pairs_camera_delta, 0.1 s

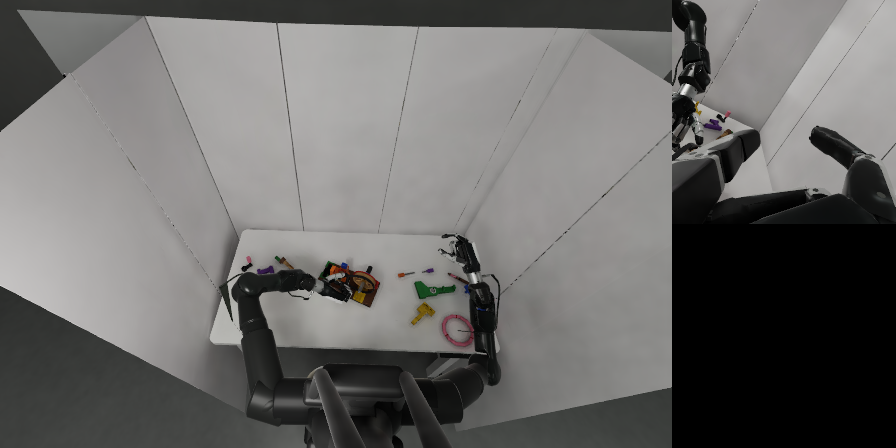R 390 73 1027, -96 -27 6, 27 -96 9, 37, tips -9 121 178, -7 180 178, -9 119 109, -35 125 113, -59 129 105. L 53 224 1213, 69 -61 39, 41 77 49, 2, tips 5 139 175, 6 162 174, 12 121 112, 39 124 115, 64 129 106. Camera 1200, 1 -64 -77

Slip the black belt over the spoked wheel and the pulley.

R: position x=+0 y=+0 z=+0 rotation rx=-0.1 ry=+0.0 rz=+0.0 grip=+4 thumb thumb_x=+0 thumb_y=+0 thumb_z=+0 index index_x=+0 index_y=+0 index_z=+0 middle middle_x=+0 middle_y=+0 middle_z=+0 ring ring_x=+0 ring_y=+0 ring_z=+0 | L: position x=+2 y=-2 z=+0 rotation rx=+0.0 ry=+0.1 rz=+0.3 grip=-1 thumb thumb_x=+0 thumb_y=+0 thumb_z=+0 index index_x=+0 index_y=+0 index_z=+0
